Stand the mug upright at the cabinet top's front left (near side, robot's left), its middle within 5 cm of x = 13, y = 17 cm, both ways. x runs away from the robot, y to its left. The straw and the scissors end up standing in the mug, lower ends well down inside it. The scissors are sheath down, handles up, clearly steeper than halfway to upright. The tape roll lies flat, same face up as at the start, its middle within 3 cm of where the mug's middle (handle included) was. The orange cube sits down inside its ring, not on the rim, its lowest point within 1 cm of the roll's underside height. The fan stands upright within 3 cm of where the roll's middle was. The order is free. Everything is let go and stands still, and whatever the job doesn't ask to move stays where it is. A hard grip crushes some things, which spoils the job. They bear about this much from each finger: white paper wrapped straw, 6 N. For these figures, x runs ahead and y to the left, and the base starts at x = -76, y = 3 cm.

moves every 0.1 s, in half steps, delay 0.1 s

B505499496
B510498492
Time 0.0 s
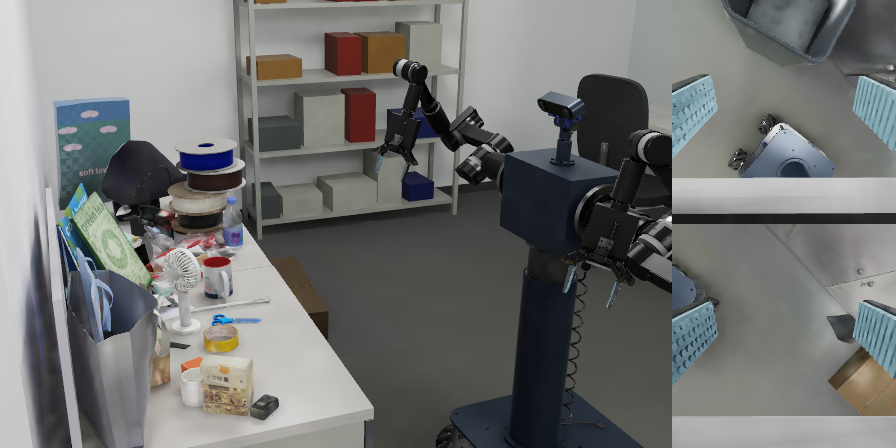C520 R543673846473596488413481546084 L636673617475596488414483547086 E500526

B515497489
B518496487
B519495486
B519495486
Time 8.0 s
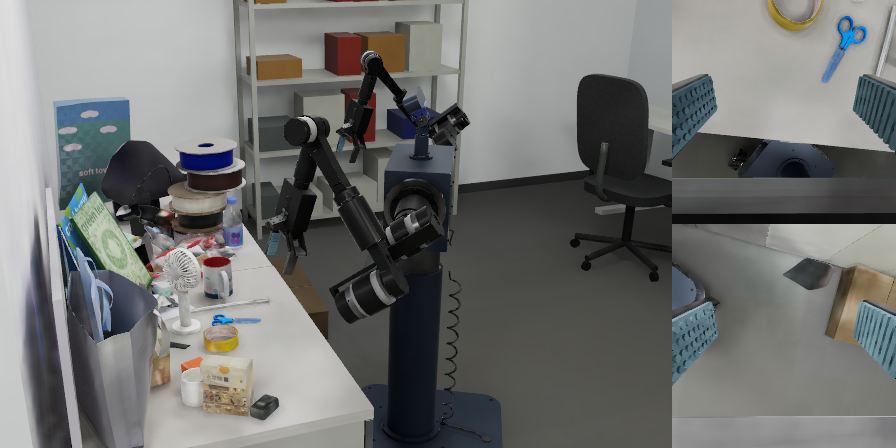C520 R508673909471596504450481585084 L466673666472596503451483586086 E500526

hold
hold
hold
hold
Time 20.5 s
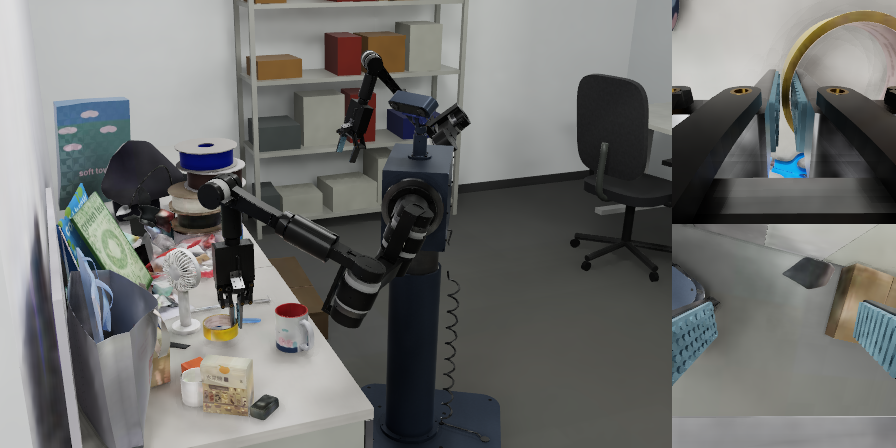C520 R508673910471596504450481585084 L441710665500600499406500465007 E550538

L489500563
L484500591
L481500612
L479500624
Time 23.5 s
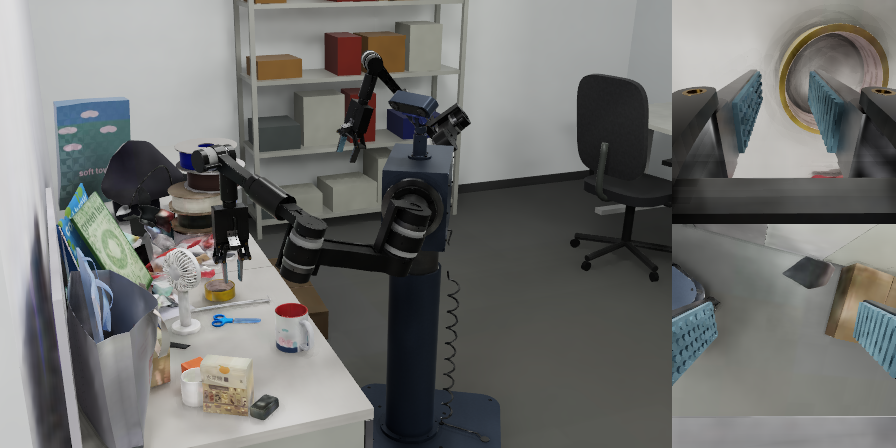C520 R508673910471596504451481585084 L430705729500600500406500465032 E550538

L523422404500490500500
L522452383500488500500
L520478373500486500500
L516492368500486500500
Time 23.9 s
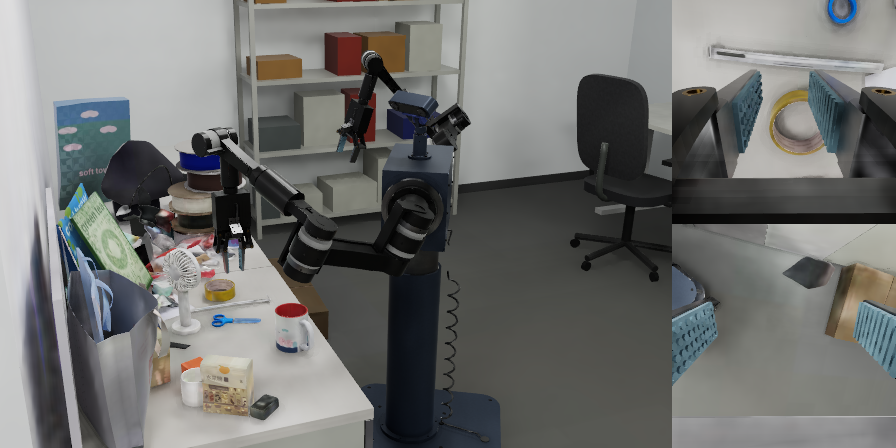C520 R508673910471596504451481585084 L435694707500600500410500457032 E550538

L514498368500488500500
L511500368500486500500
L508500369500486500500
L502500369501486498500
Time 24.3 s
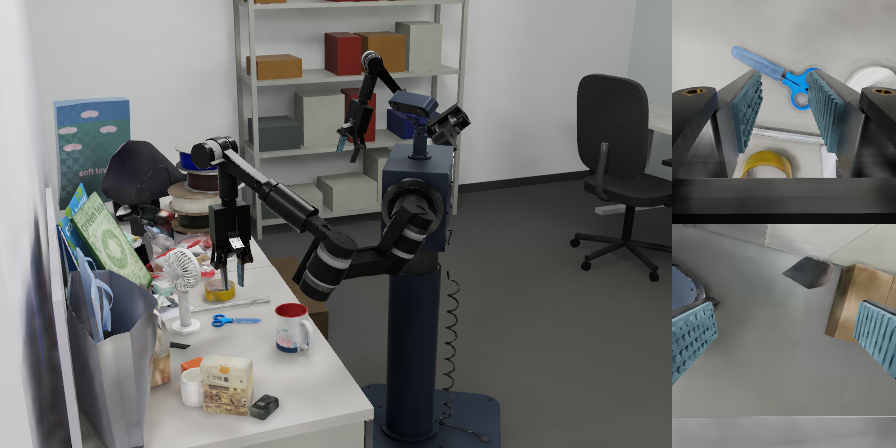C520 R508673910471596504451481585084 L437694679500600500414500449032 E550537

L498500371501486498500
L494500370500486500533
L491500370500486500533
L485500368500484500525
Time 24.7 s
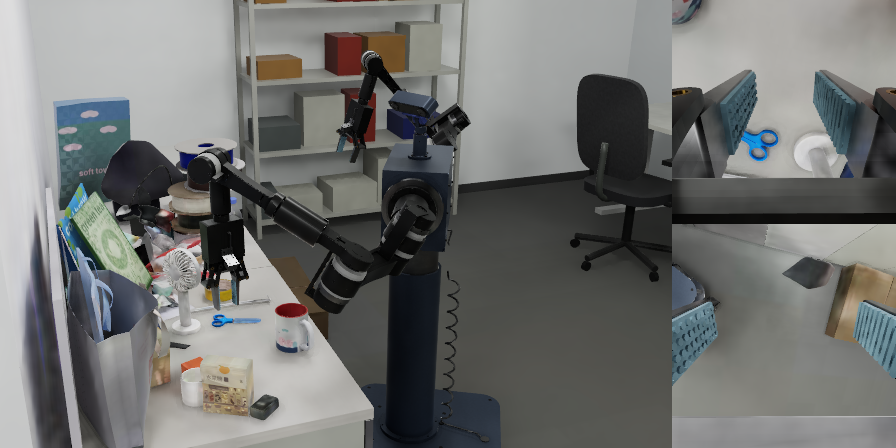C520 R508673910471596504451481585084 L436694651500600500419500442058 E550537

L481500370500484500508
L479500381500486500500
L479500391500488500500
L483500423500492500500
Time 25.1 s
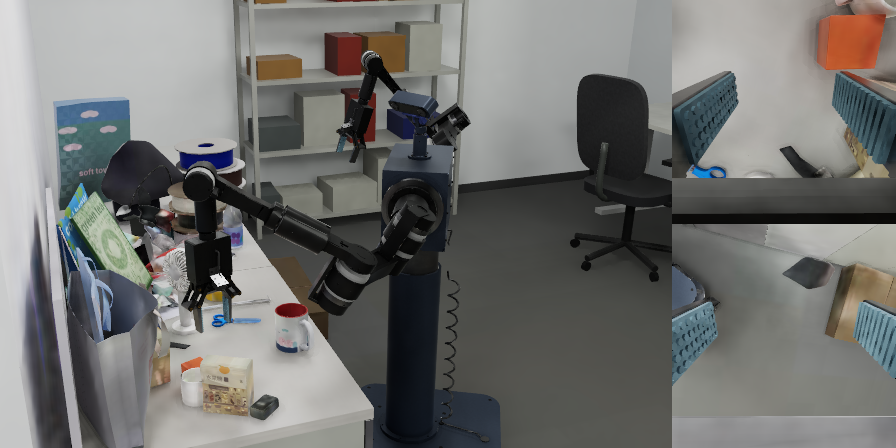C520 R508673910471596504450481585084 L433694625501600500425501434064 E550537

L489500454
L495500481
L500498494
hold
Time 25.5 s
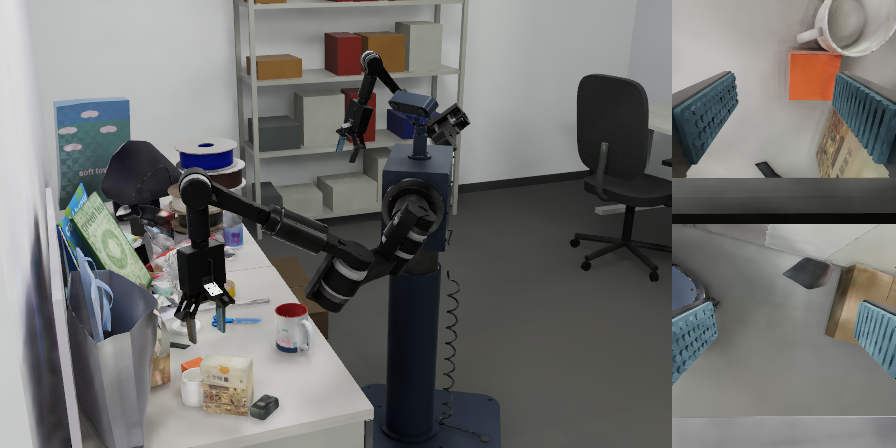C520 R508673910471596504450481585084 L432694619501600500426501433064 E550537

hold
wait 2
L494502498496500505505
L490504494491500511505
L479510488482502521505
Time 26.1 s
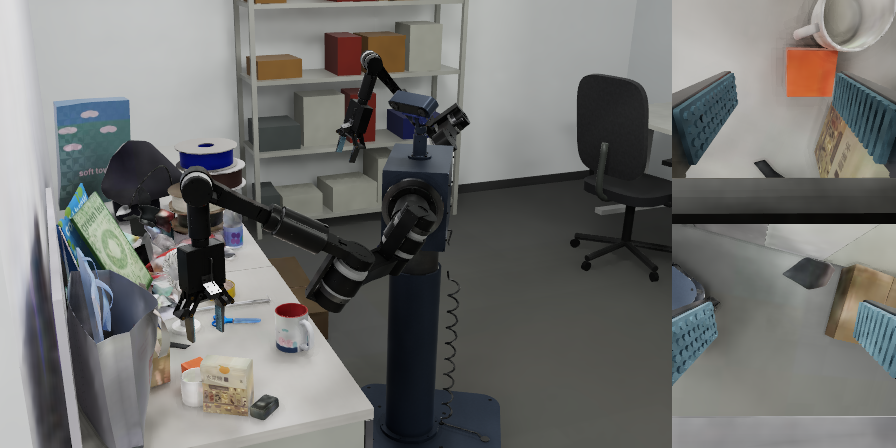C520 R508673910471596504450481585084 L430694619497600496425496434066 E550537

L471512481476504529500
L476522482478504526500
L483530486485502518500
L494548492492500509500
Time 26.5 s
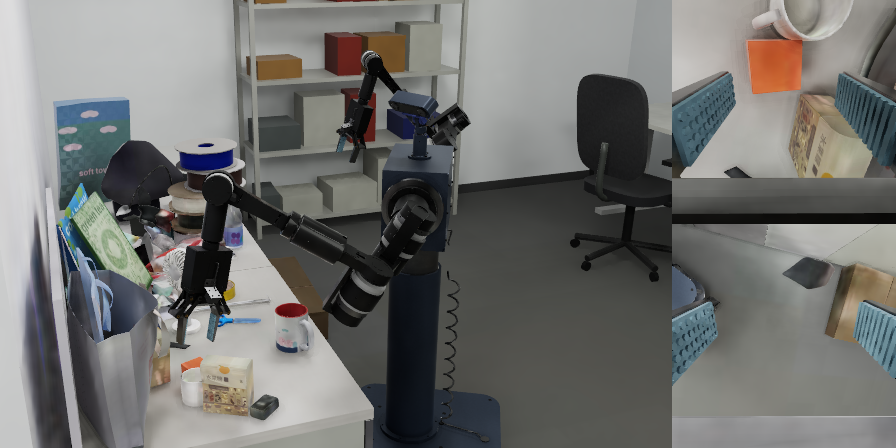C520 R508673910471596504450481585084 L424698616479596482427472438067 E550537

L500562497
L501562498
L500558500
L505540504504500495500
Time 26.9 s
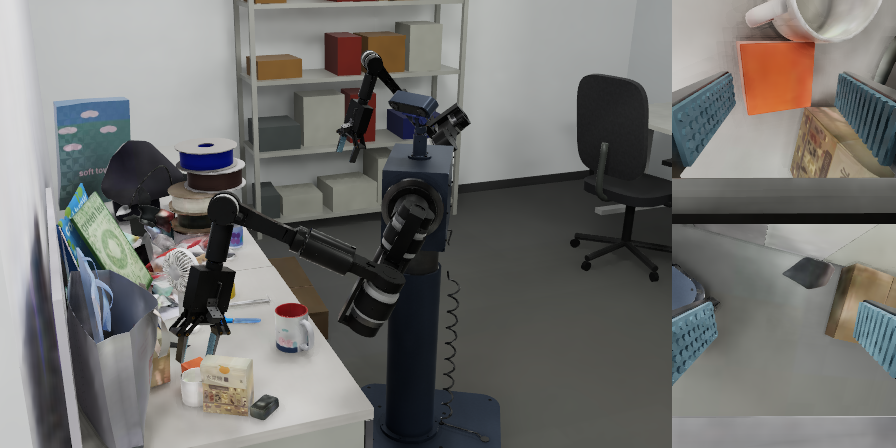C520 R508673910471596504450481585084 L424711615478596481427470438067 E550537

L509522505509500489500
L515506510518500479500
L519494518526500469500
L513492516522500474500
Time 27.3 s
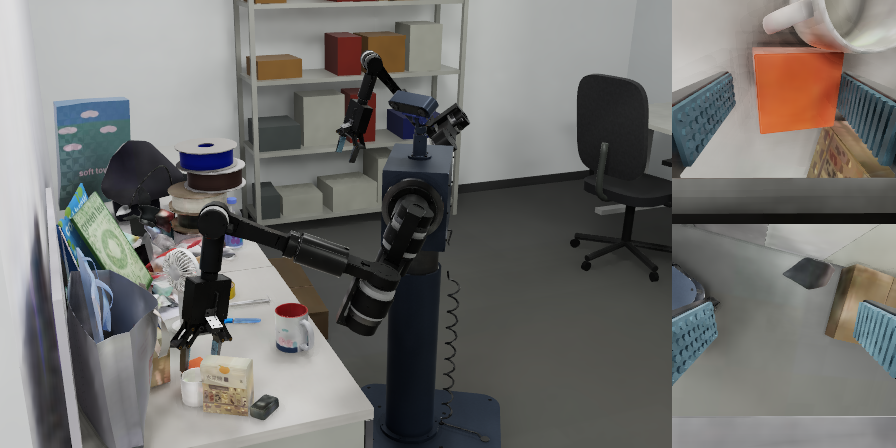C520 R508673910471596504450481585084 L427713616492599493425489435067 E550537

L508494512515500482500
L505498507508500491495
L500500503501500498495
L500500500500500500495
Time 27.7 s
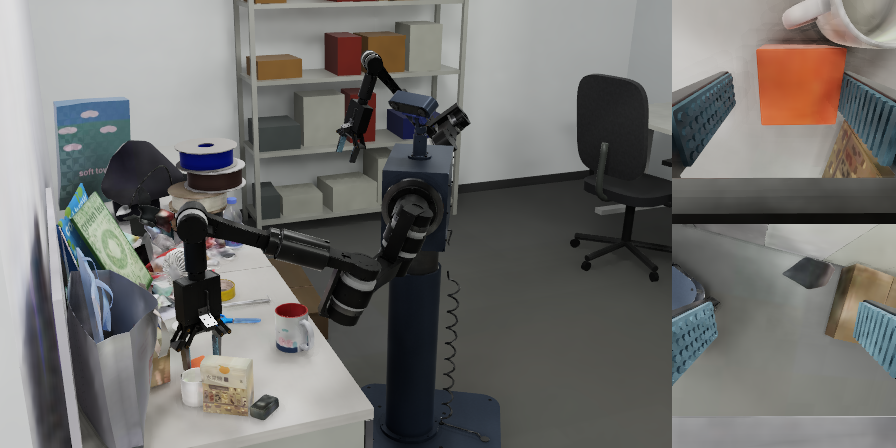C520 R508673910471596504450481585084 L428712618500600500424499435063 E550537

L500500500500500500492
L500500500500500500492
L500500500500500500492
L500500500500500500492
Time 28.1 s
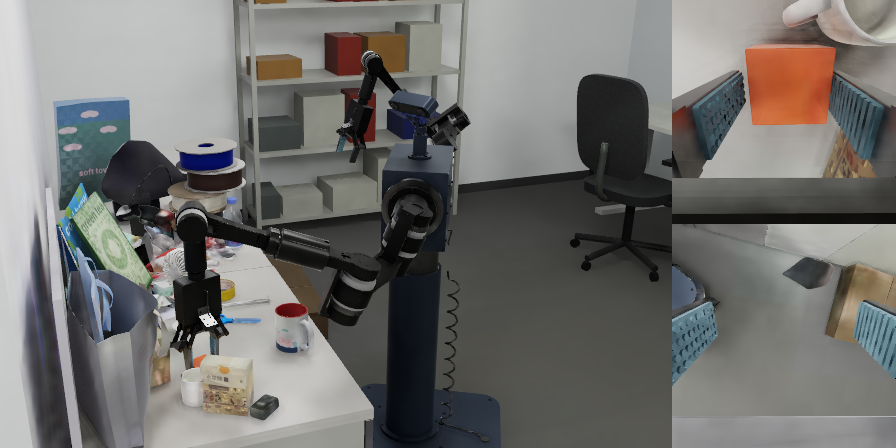C520 R508673910471596504450481585084 L428712618500600500424499435053 E550537

L500500500500500500492
L500500500500500500492
L500500500500500500492
L500500500500500500495
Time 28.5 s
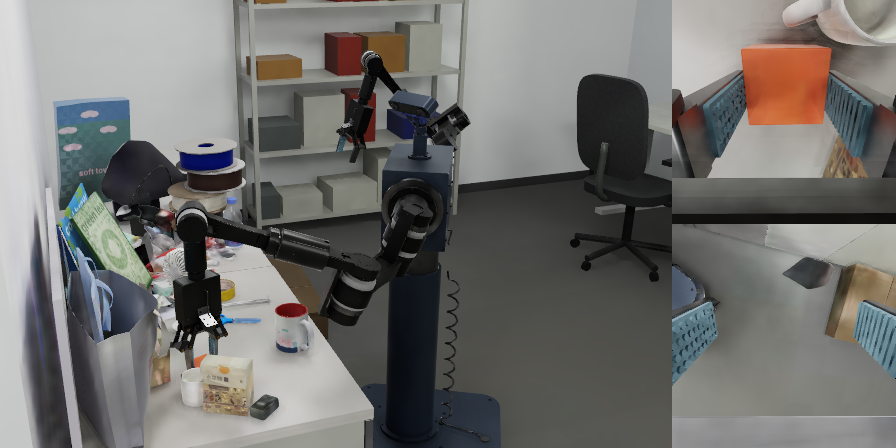C520 R508673910471596504450481585084 L428712618500600500424499435049 E550537

L500500500500500500495
L500490500500500500506
L500480500
L499462502
